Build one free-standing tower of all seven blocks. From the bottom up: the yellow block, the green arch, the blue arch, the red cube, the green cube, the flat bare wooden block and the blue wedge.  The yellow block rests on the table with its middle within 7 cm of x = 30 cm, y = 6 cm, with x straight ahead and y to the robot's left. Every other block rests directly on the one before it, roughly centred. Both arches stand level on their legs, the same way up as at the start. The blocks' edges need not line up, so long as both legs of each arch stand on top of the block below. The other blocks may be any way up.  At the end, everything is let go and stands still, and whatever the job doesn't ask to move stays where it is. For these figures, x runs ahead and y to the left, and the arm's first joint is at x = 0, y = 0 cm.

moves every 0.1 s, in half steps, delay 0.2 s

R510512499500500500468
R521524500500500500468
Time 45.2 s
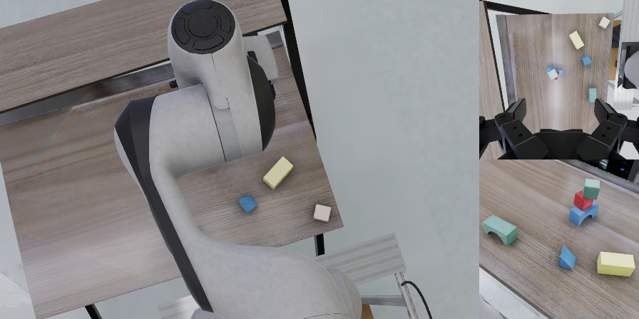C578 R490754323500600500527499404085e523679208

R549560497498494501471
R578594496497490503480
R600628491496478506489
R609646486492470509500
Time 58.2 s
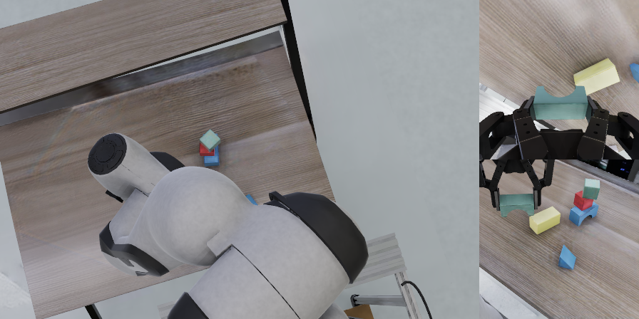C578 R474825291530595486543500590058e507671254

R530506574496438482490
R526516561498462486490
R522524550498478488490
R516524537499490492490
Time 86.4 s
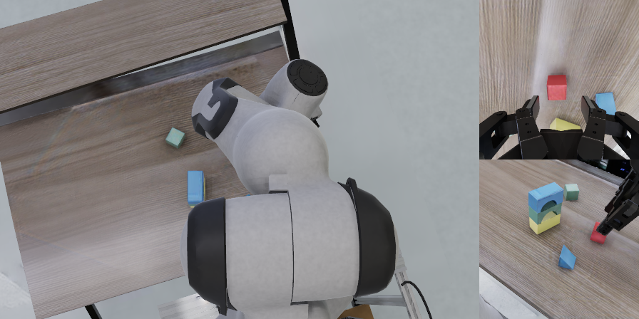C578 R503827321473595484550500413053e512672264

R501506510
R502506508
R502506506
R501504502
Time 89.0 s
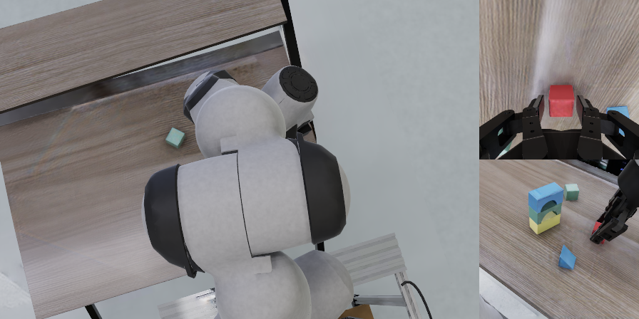C578 R500836322473595484552500414037e501677276

R499466498500498500472
R493420492499490498472
R483376487500484500472
R453348465501468504490
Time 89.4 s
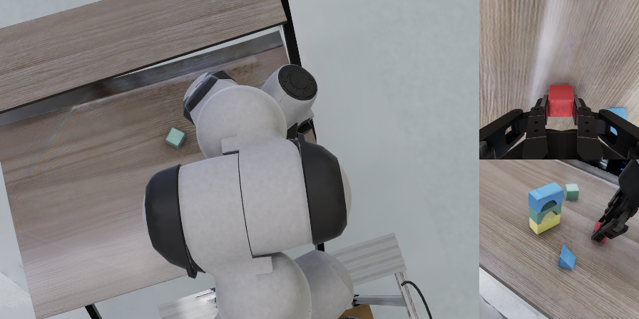C578 R501836322475595483554499416028e503676274

R422334439503454510490e660466283
R396354411502444512490
R386380394501440510490
R391434390500448506490
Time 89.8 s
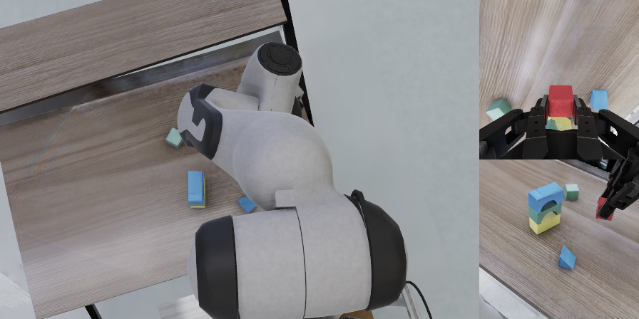C578 R497819321482596478571497429028e516671258

R401478393499460503490
R434512418497476499490
R463530443496488499490
R484528469
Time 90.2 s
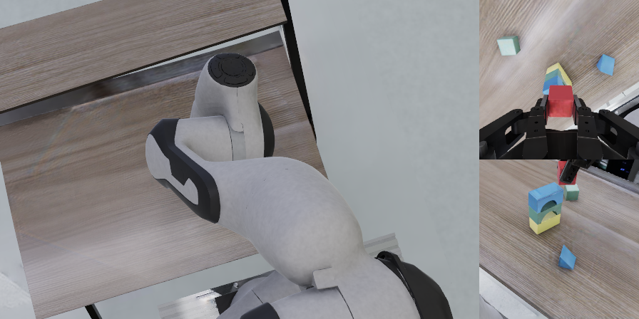C578 R481809308484595474587501451028e525671242

R493524483
R496516489
R495510491
R495506491
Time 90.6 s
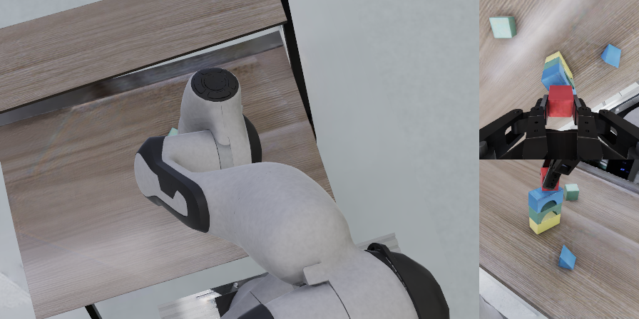C578 R479812304486595473589500454028e524671243

R495504491
R493504492
R493504492
R495504491
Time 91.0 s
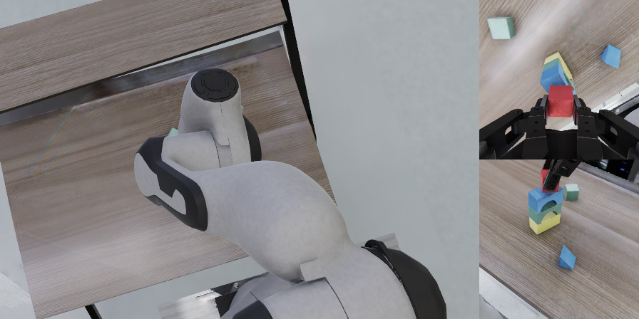C578 R479813304486595473589500454028e524670244

R498502492
R499502496
R499500498
hold
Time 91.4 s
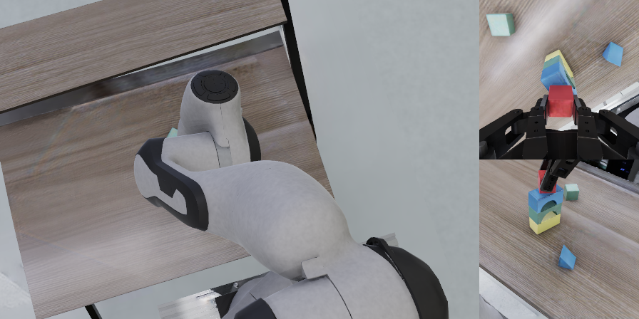C578 R478813303485595472589500454028e524671245

hold
R500500500
R501504502
hold
R500504500
R500504500499500498530
R500504500499500498530
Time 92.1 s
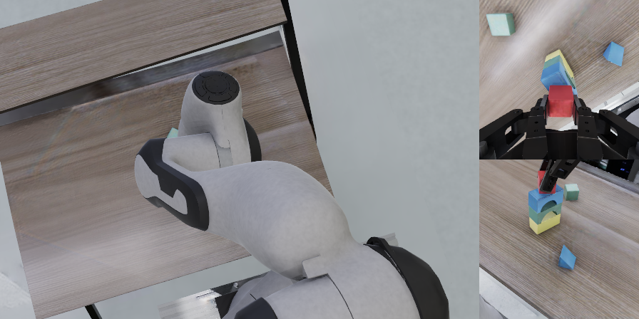C578 R478813303485595473588501453028e524671245

R500488500499500498530
R503472501499500498522
R498440507501504496514
R495412512500508494506
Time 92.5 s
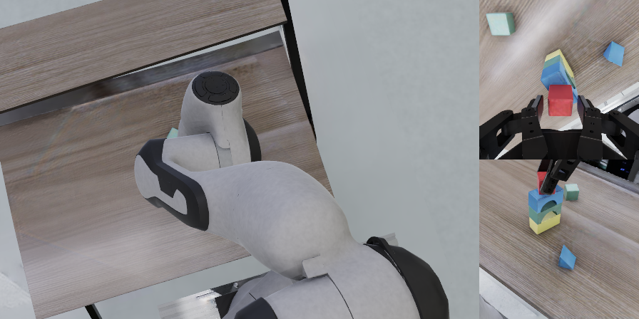C578 R478813303485595473589501454048e525671244

R486418540501532483496
R478436564502554474500
R478472576503578463500
R478504576501594456500
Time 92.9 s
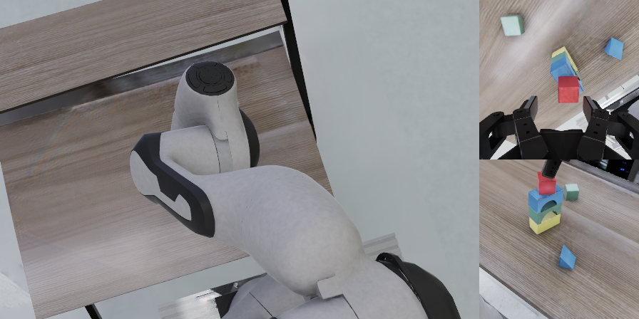C578 R475806306484595474585500447055e527671241

R482530575502606453500
R483546577504612453500
R484556574506614454500
R486562574509616455500
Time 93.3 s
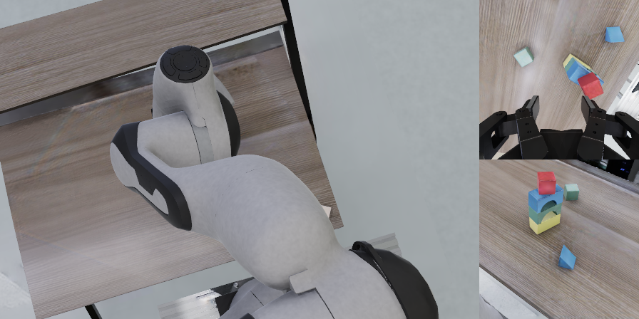C578 R470804316489598482551490415053e520670244

R485570572513614460500
R485578570516612464500
R488586561516594470500
R491592551514578477500
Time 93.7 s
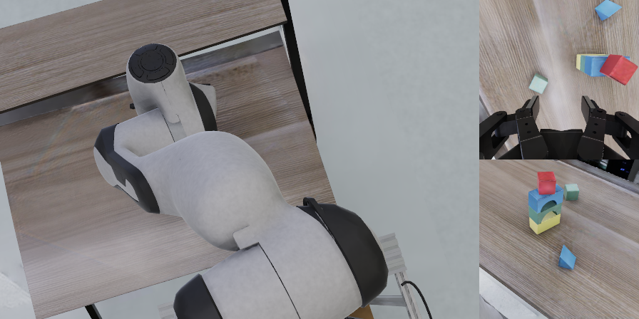C578 R467812325500599490495490401053e509671255

R495582537510550484500
R498568526505530490500
R497544518502516493500
R497522516501510496500
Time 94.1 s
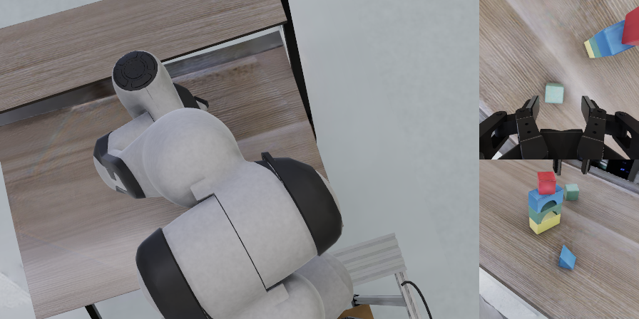C578 R466824330507600495460498409053e499674266

R496506514501506496500
R495500512501504497500
R495498510
R496500508
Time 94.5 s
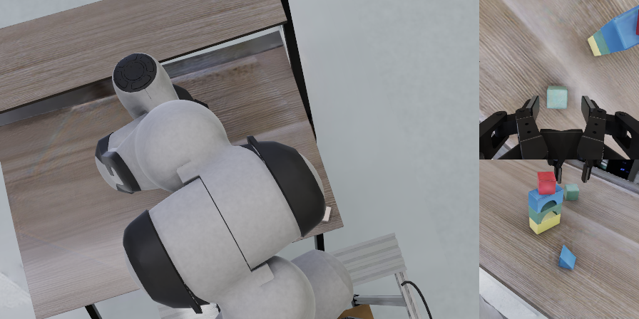C578 R466828331508600495456499410053e496676271

R498500507
R501502504
hold
hold
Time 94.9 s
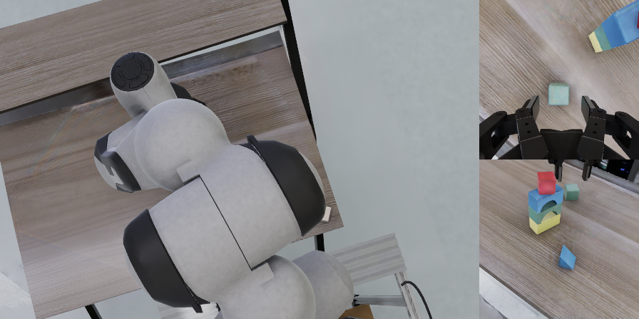C578 R466828332508600495455500411053e496676271

hold
hold
hold
hold
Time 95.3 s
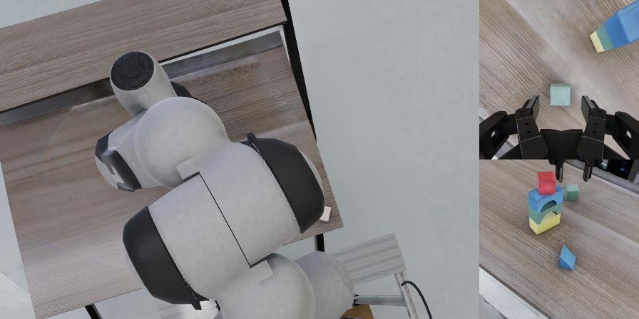C578 R466828332509600495455500411053e496677272

hold
R502514499
R504530499
R506546498
